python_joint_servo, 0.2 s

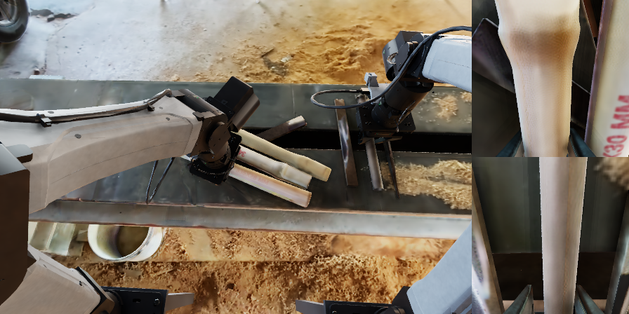R joints -3 118 82 -55 0 -3, 375 -269 15, 0 0 -100, 1 -100 0, 30. L joints -36 102 62 -39 -5 -103, 290 61 25, 20 -4 -98, 91 -37 20, 29. Camera 49 3 554, 44 5 -90, 5 -100 -3
right.servo_j([-0.056, 2.052, 1.439, -0.961, 0.006, -0.058])
right.gripper.move(0.030)
left.servo_j([-0.626, 1.780, 1.078, -0.683, -0.089, -1.801])
left.gripper.move(0.029)

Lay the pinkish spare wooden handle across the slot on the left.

right.servo_j([-0.057, 2.046, 1.446, -0.974, 0.005, -0.056])
left.servo_j([-0.620, 1.776, 1.091, -0.705, -0.082, -1.803])
left.gripper.move(0.014)
